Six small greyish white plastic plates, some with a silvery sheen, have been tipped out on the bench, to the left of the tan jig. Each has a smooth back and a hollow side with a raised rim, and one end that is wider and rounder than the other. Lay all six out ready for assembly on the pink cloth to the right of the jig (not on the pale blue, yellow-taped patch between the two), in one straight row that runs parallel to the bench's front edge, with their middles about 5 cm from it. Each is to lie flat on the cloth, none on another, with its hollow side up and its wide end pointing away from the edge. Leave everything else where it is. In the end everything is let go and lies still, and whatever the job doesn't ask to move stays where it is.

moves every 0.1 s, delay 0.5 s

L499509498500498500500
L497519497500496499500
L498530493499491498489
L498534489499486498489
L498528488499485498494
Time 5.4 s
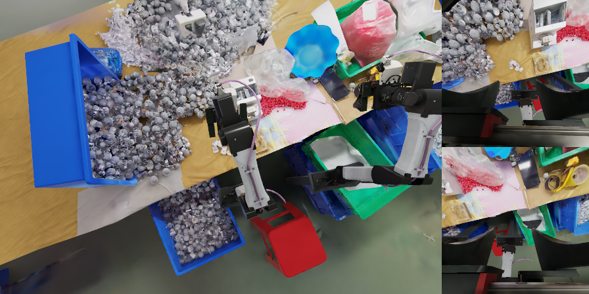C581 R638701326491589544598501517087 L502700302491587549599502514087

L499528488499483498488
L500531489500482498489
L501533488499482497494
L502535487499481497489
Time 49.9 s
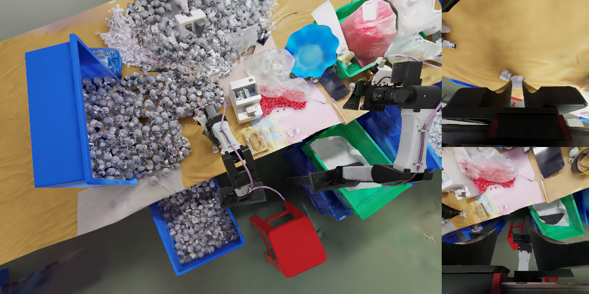C581 R626709324473591531596529497072 L495770298487599497570511570024

R471512495478512519495 L535462511522504478490
R471512495477511519493 L538464509521504477490
R471511494476511518495 L540467507521504477490
R471511494475511518493 L542469504520504476490
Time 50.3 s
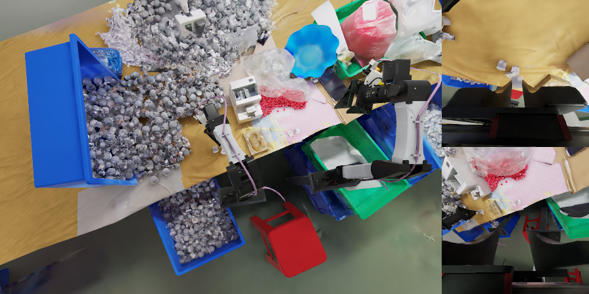C581 R619714324460589520588543482064 L500761300499600508571495570024

R471510494475511517495 L544471502519504475490
R472509494475510516494 L544472504520503475490
R472508494475510516500 L545472505520503475490
R473507494474510515500 L547471503519503475490
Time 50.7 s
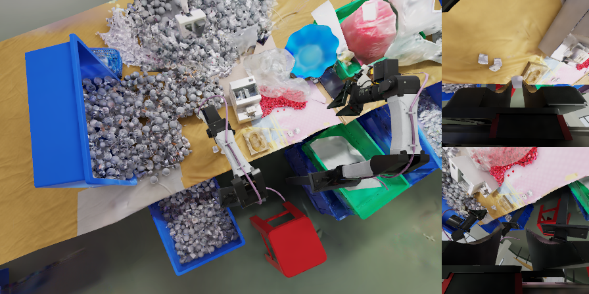C581 R612718323447585508577552463056 L510752303518595527569468565024

R473506494474510514500 L549471503518504474490
R474506495473510513500 L551471501518504474490
R475506495473510513500 L551472499517504473490
R475505495472510512500 L551472497515504472490
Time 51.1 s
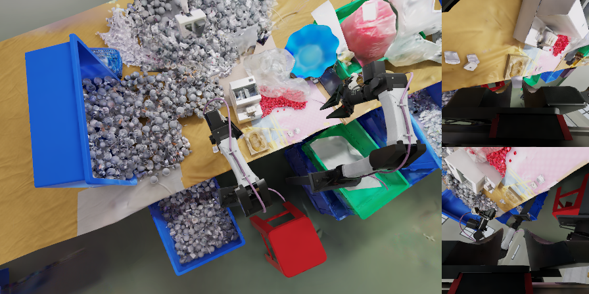C581 R606722321436576495565551444049 L521746305537582543561444555024

R476505495472510511500 L550473495513505472490
R474504495473510512500 L549475493510506472490
R473505495473511512500 L548477492508506472490
R472504495473512512500 L546481491506506473490
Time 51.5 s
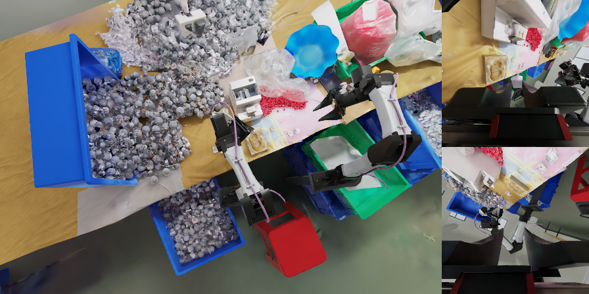C581 R598726319426564482553540425049 L535739310555559559548420536024

R473502495473512511500 L541486489503505475490
R480499497478509509500 L528493488497504480490
R481497497481508508500 L521499492494503483490
R481498498484507507500 L517500496497502487490
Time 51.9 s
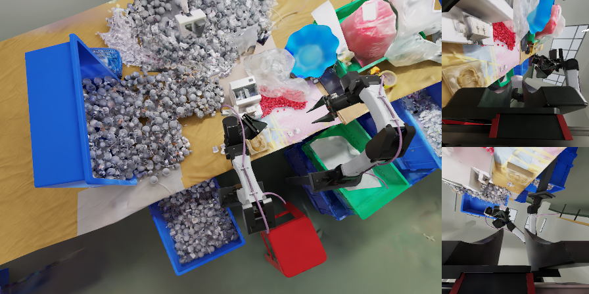C581 R592728317419553475544526414049 L548733314566534567533407515024

R480498495484506506500 L516500497499501489490
R483496495486505505500 L512502497498500491490
R487493496490504504500 L509503498497499494490
R489492496493503503500 L507503498497499496490
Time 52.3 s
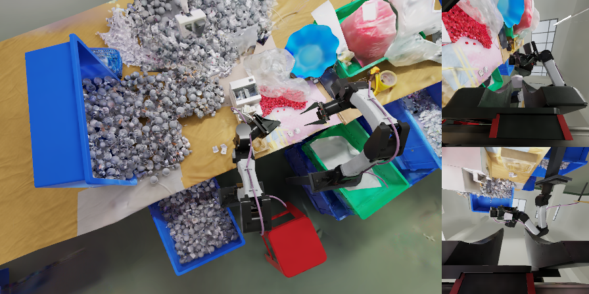C581 R586730316413542474534513407049 L559728313575513565514401504024

R489491495495502503500 L507502498500499498490
R489490493496501503500 L507502498501499498490
R490491493497501503500 L507503498
R491491494497501502500 L505503498500499499490
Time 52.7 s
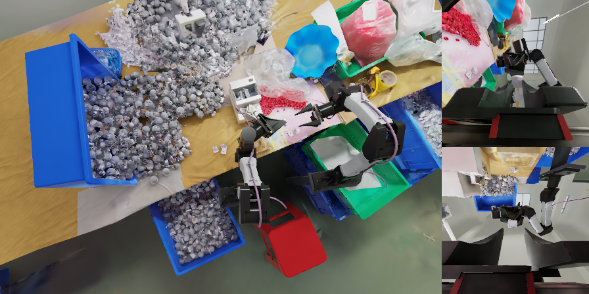C581 R581732315411536473530504405049 L565728314577505563504400502024

R494491495497501502500 L502502498
R496492495497501502500 L500502497
R497493496498500503500 L499502496
R497493495498500503500 L499501496
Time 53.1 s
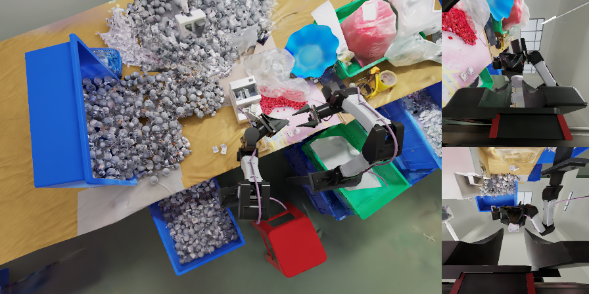C581 R578732314410535473530502404049 L568727314577503564501400502024

R497492496 L499502495
R497493496 L499502495
R498494496 L499501496
R499495498 L499499497
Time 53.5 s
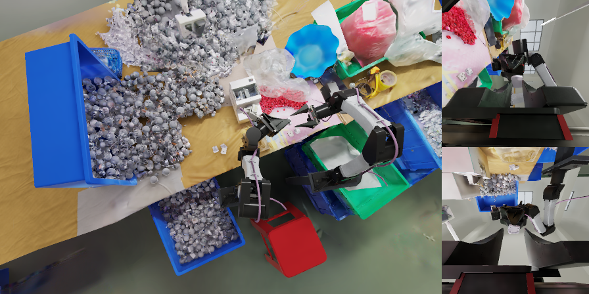C581 R577731314410535473529501404049 L568727315577502564501400503024

R500497499 L500498498
L500497498
L500498499
hold
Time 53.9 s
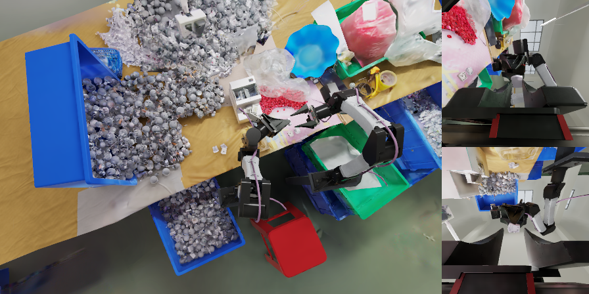C581 R577730313410533473529500404049 L568728314577503564501400504024

hold
hold
R499499499498500499500
R498497499495499499500
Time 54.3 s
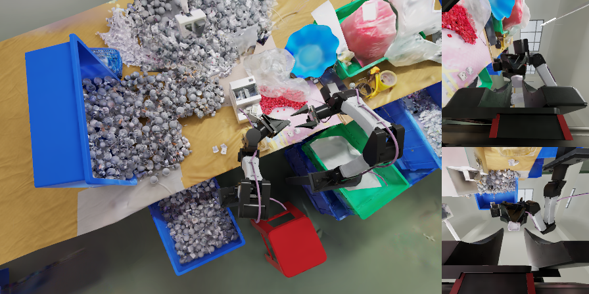C581 R577729313409532473529501404049 L568728314577502564501400503024

R495496498494499499500
R493496499496499500500
R491496502497500501500
R493496503
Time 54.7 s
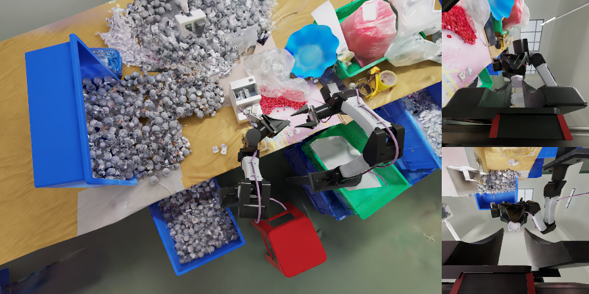C581 R577729313409532473529500404049 L568728314577502564501400502024

R493496502
R492497501
R492497499
R495499499496500499500
